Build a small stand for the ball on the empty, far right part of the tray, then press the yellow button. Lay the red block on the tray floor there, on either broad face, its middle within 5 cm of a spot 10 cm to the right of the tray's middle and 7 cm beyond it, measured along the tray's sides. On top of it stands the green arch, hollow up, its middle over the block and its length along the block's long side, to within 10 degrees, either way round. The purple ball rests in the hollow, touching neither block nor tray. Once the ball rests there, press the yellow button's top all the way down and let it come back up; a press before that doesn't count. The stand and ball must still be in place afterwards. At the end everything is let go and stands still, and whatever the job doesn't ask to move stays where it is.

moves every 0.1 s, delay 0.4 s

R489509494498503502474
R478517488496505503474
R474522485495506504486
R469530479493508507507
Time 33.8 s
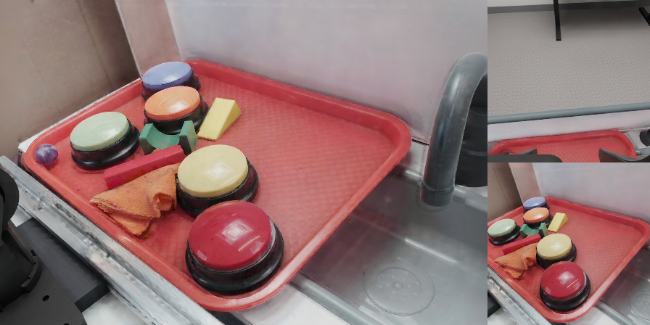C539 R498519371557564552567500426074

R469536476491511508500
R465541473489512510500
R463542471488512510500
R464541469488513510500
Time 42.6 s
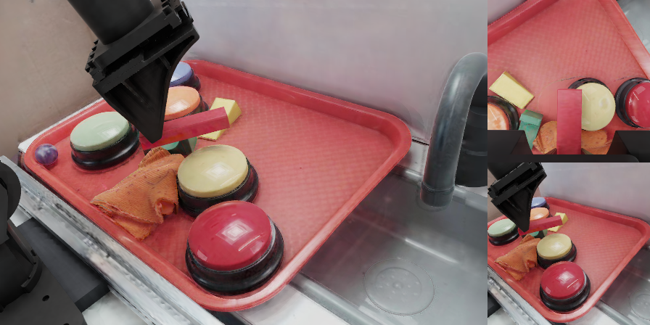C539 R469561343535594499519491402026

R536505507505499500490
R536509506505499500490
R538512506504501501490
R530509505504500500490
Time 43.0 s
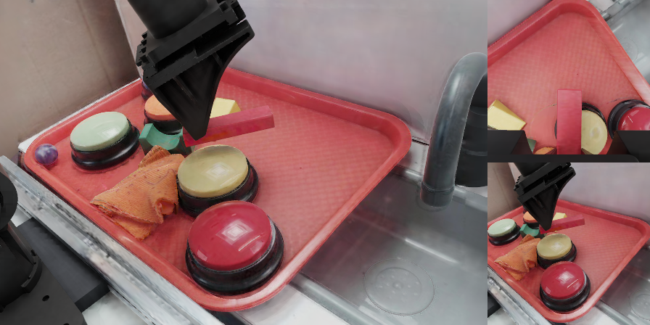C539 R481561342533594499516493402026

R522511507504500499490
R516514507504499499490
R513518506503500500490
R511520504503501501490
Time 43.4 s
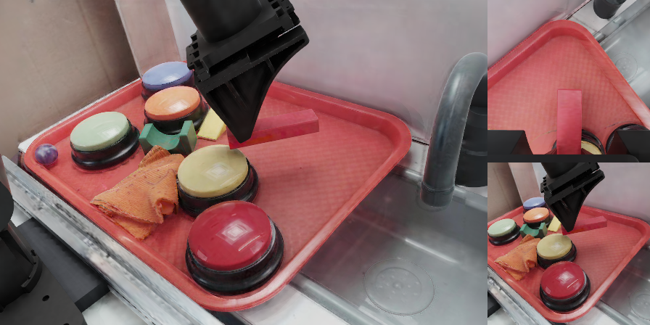C539 R491563342532595500513495401026

R507518503
R503517502
R499518501
R497519500
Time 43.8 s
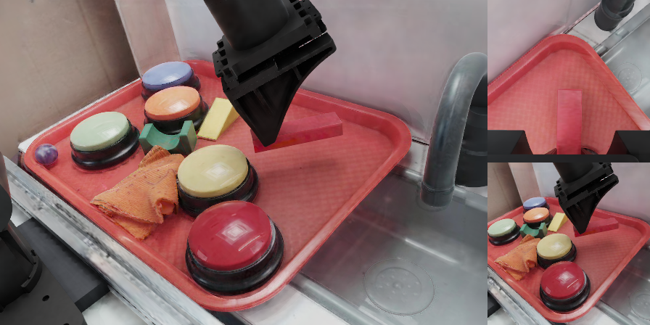C539 R496566343534594502512498401026

R496520500501500503490
R496519500
R496516500
R496513500
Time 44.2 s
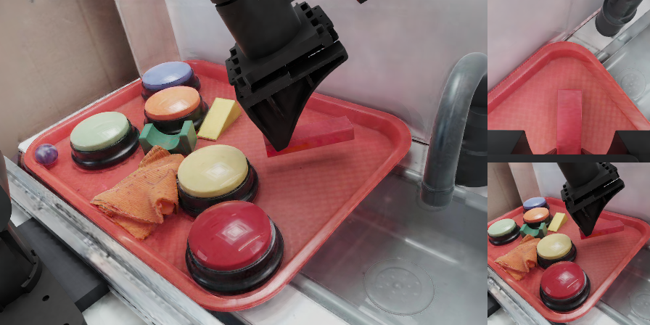C539 R499569343535594503511499401026

R496511500
R496510499
R495511499500500503490
R494509499500500503490
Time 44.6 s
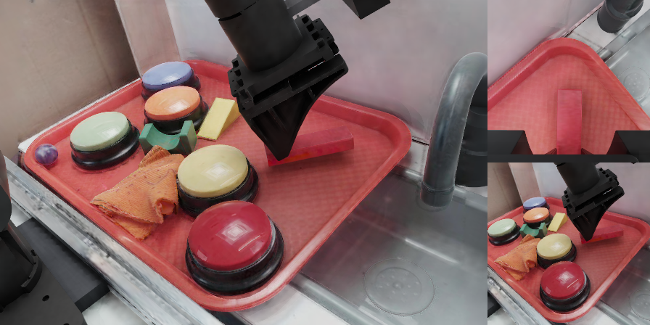C539 R499571343535594503511499401026

R496506500
hold
hold
hold
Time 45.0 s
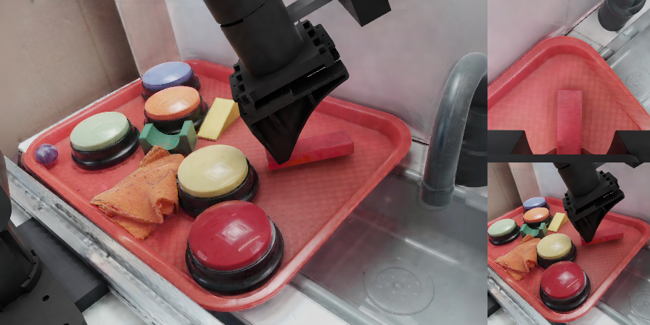C539 R498573343534594503511499401026

hold
hold
hold
R499500499500500500540
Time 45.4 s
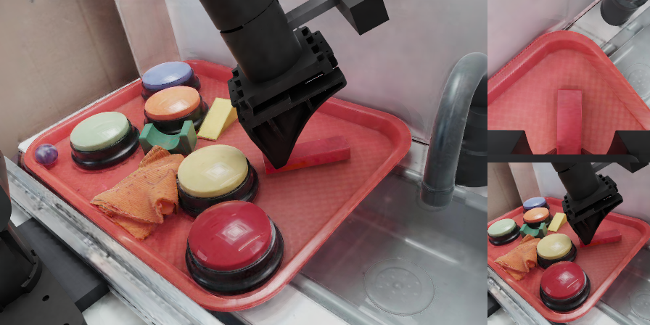C539 R498574343533594503511500401026

R499499499500500500540
R499489499500495500540
R500479500501491499518
R497472501501484498500
R497464504503478496500
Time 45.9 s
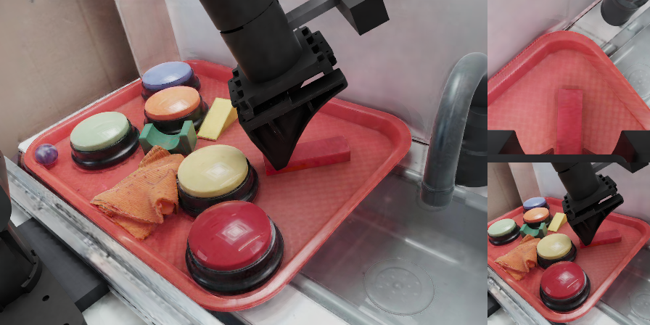C539 R498574343533594503511500401045

R493464507504474495500
R488468508504472495500
R482475509503470496500
R477480509502470497500
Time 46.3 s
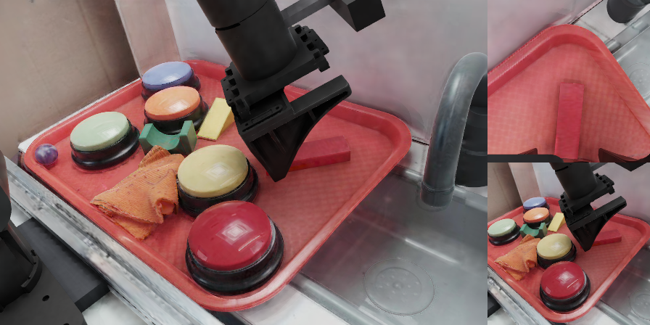C539 R496572343531595506519500402073

R472487509502469498500
R468492507501469499500
R467495506501470499500
R468495507502470498500
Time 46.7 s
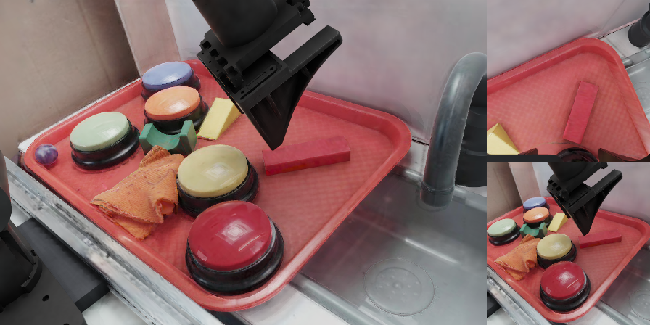C539 R494563345534592518542503409073

R469496508502470498500
R470496508502470498500
R470496508502470498500
R470496507503470497500
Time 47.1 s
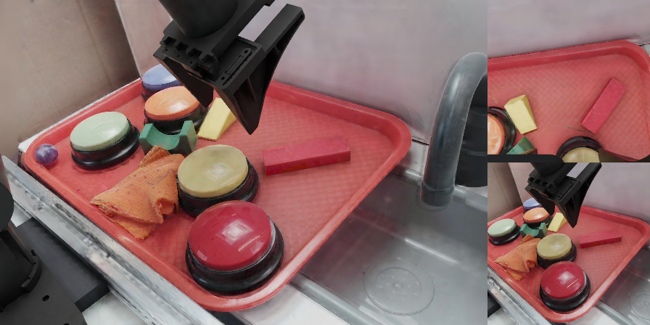C539 R486561348529591529566503425073

R471496506503472497500
R474497505502475498500
R478497504501478499500
R484498502501484499500
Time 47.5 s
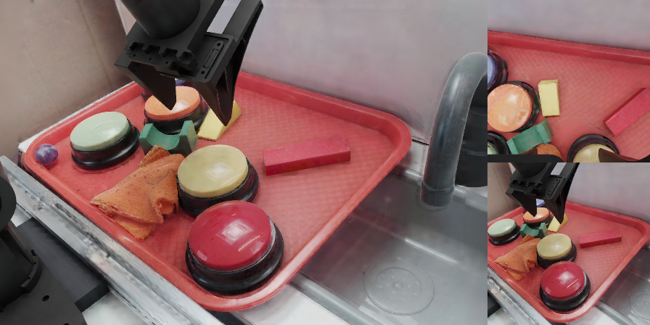C539 R478561350521590539584503446073

R486498501501487499500
R487498501501488499500
R486497502501488499500
R486498501501488499500
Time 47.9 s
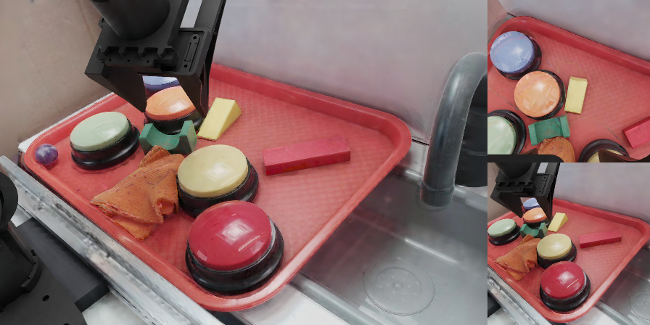C539 R471560352514588545594502467073

R485498501501488499500
R487498500500490499500
R490498500500492500500
R493498499500495500500
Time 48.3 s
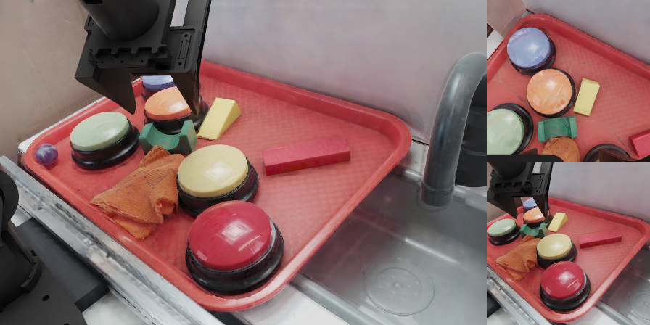C539 R468560353510587547597502477073

R495498498500497500500
R495498498
R495498498
R496498499
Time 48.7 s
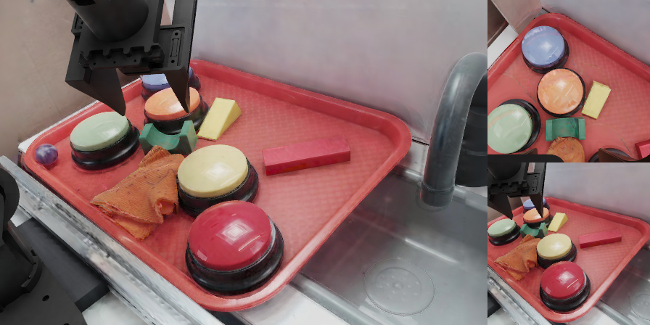C539 R466560354507587549599501484073

R497499499
hold
hold
hold
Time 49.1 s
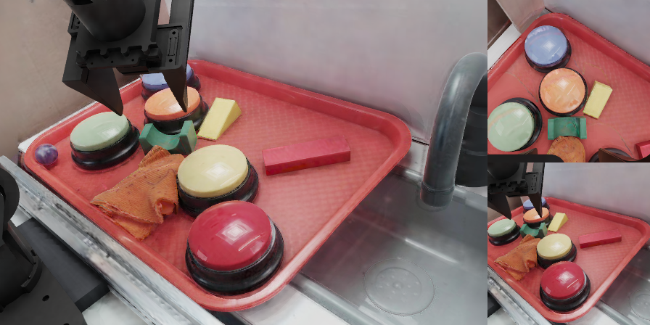C539 R465560354506587549599501486073

hold
hold
R502506509
R504511517
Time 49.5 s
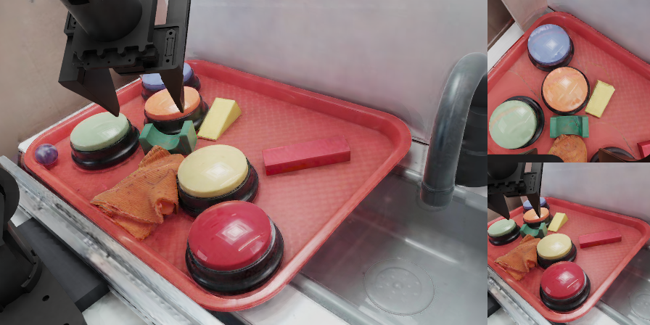C539 R465560353505587548599501487073

R505511517
R507515513
R509515508501504498500
R508516506501503498500
R508515504501503498500
R509512505501503497500
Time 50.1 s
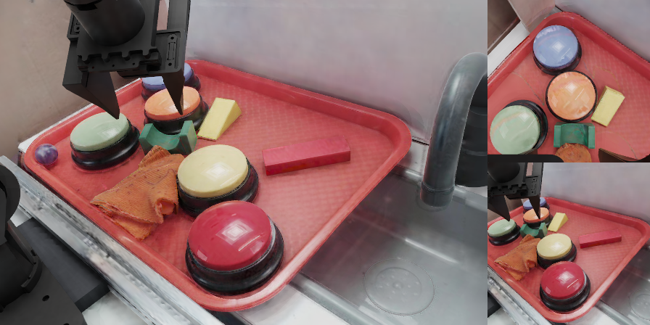C539 R463562357502588548600503490073

R509510505501503497500
R508509505501503498500
R507509504500503498500
R506511503500503499500
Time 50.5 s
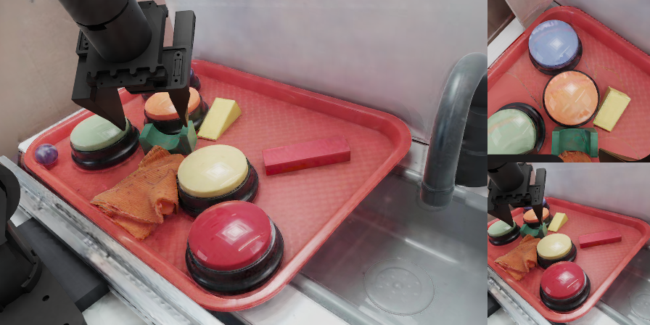C539 R464567357502588548599503490073

R506509502500503499500
R507506502500503499500
R507503502500503498500
R507502503501503498500
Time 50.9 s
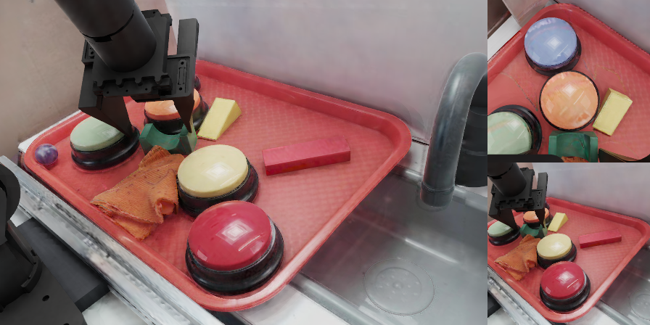C539 R464570358503587549600502490073

R506502502500503498500
R506502501500503499500
R505501501500503499500
R503501500
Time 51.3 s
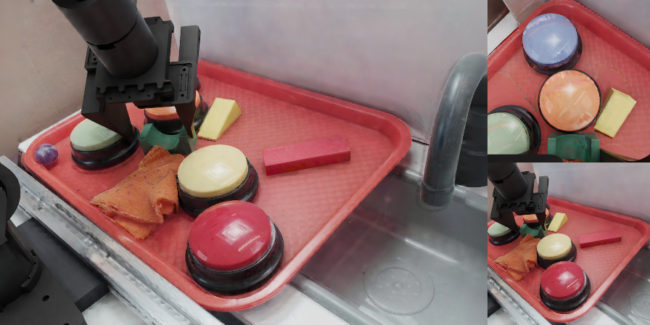C539 R464571358503587549600502490073

R502500500
hold
hold
hold
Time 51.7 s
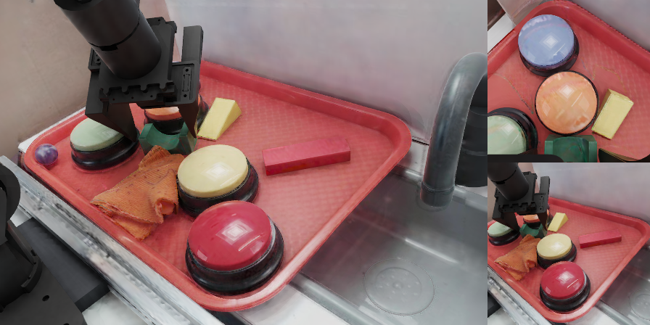C539 R465572358504587549599501489073

hold
R499500500500500500493
R500500500500500500493
R500500500500500500487
R500500500500500500487
R500500500500500500487
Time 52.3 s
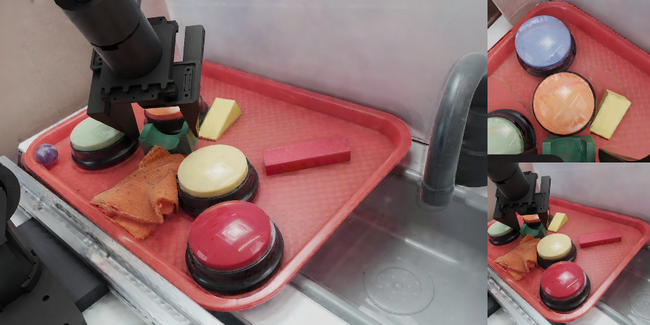C539 R465572358505587549599501488072

R500500500500500500487
R500500500500500500493
R500500500500500500493
R500487497500499500493
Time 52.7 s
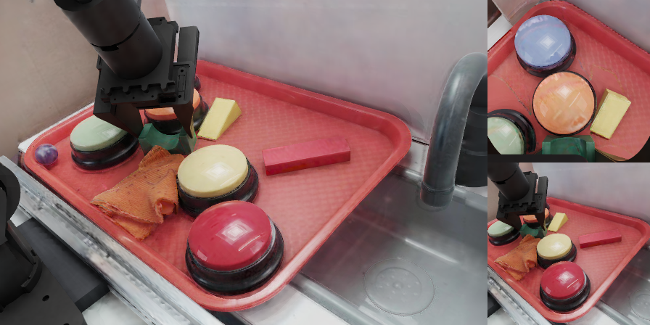C539 R465572358505587549599501488058

R500474494
R514464488500497500490
R529457486501493499490
R539468485501491500490
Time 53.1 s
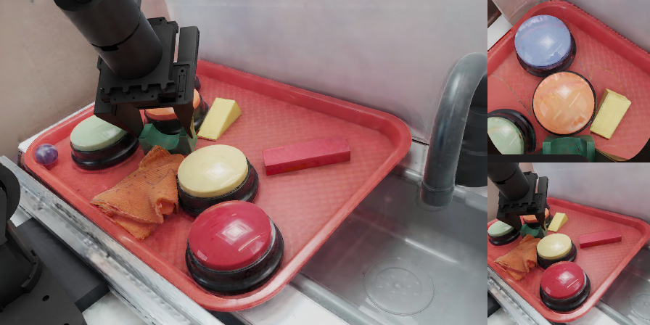C539 R465572358505587549599501488057

R536483486500487501490
R531495487499485503490
R531497489500485502490
R536494492502485500490
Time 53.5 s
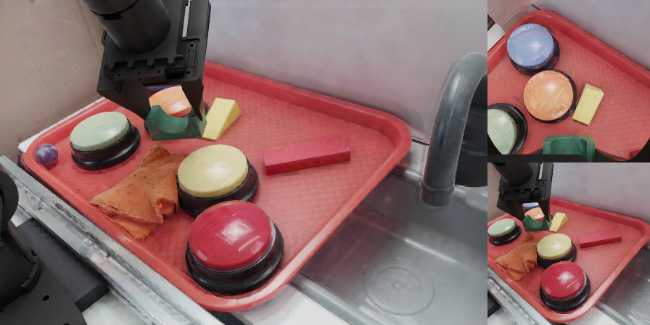C539 R473563354508587549599499484057

R540492494503486498490
R540493494504486498490
R536495495503487499490
R531496496503489499490
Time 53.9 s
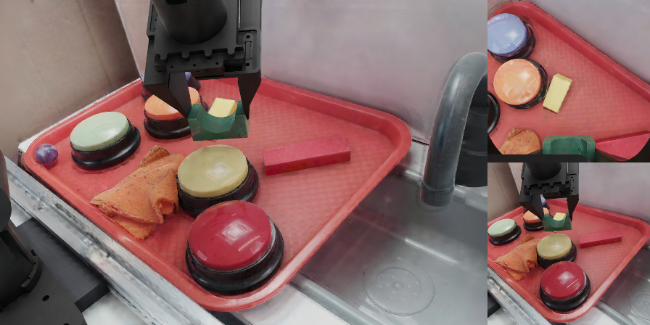C539 R485562349502588547600503491057

R519495499503491499490
R513499500503492499490
R510503501503493500490
R511506502503494500490
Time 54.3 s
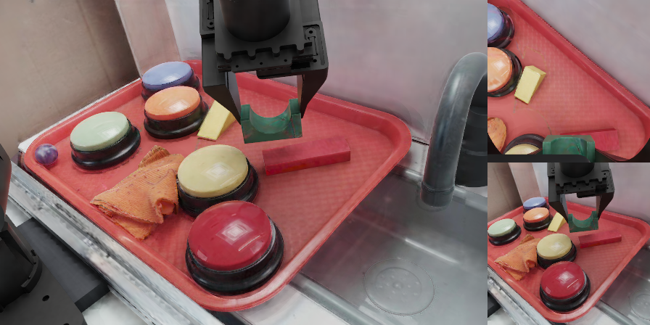C539 R498562345499588547600502499056

R512505502503495499490
R511501503503496498490
R511499505503496497490
R510501505503497497490
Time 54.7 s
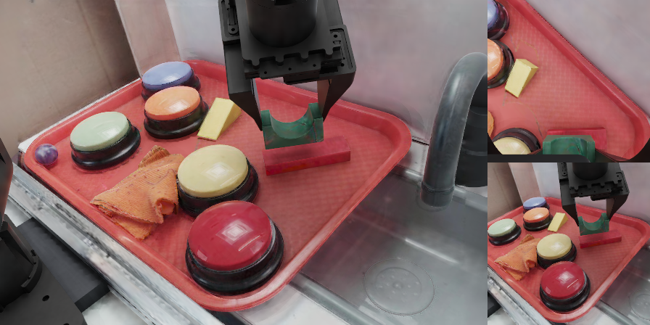C539 R502564344496588547600503504056

R510502506503497497490
R509504505503498497490
R507504505503498498490
R505503504503498498490
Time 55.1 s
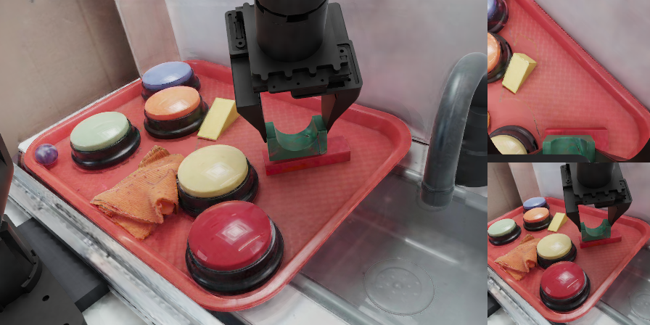C539 R503567343493588547600504506056

R503503504503498499490
R501502503502498500490
R501501503
R501501503
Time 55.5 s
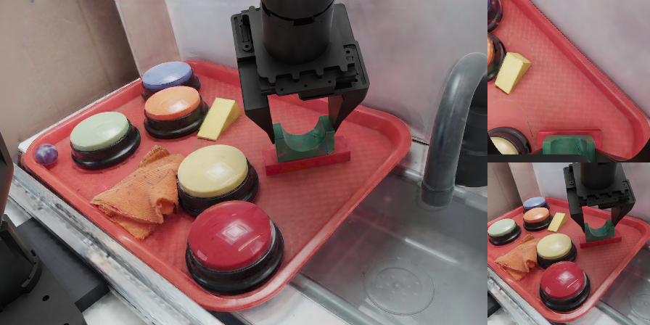C539 R505567343495588548600502506056

R501501503
R501500503
R501499502
R501499502
hold
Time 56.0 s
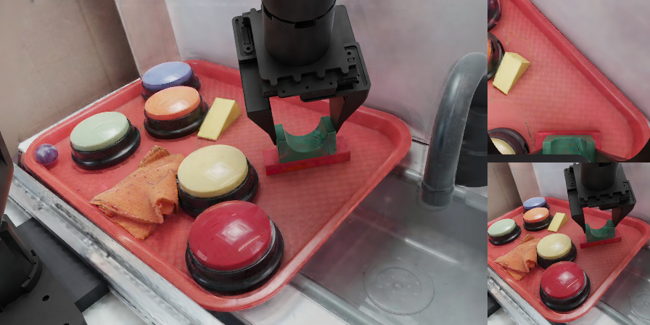C539 R505568344495588548600502507056

hold
hold
R501499500500500500518
R501498500500500500518
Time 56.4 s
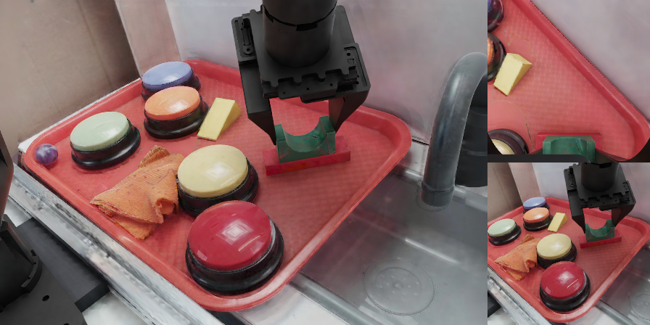C539 R505568344494587549600502508056

R501484500500502500515
R501469500499503500500
R486468503496509501500
R469474505494514503500
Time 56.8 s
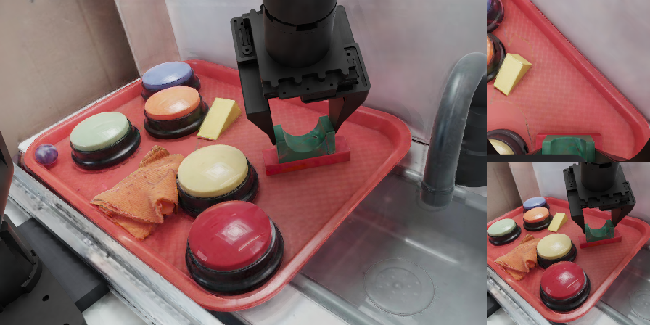C539 R505568344494587549600502508067

R456482504492516504500
R449493503490518507500
R450501500489521507500
R453504498488522507500
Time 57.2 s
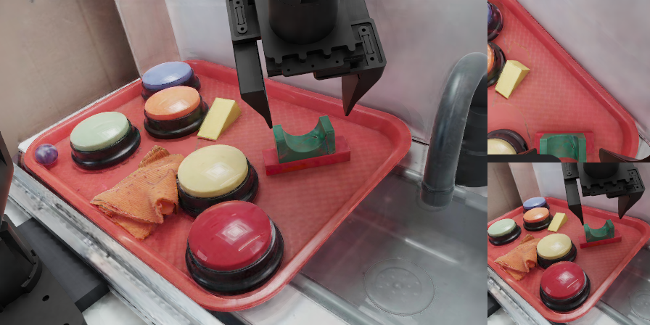C539 R506562345497587549600501505074

R455503499488523505500
R458502500489524503500
R460502501490524502500
R459503500490525502500
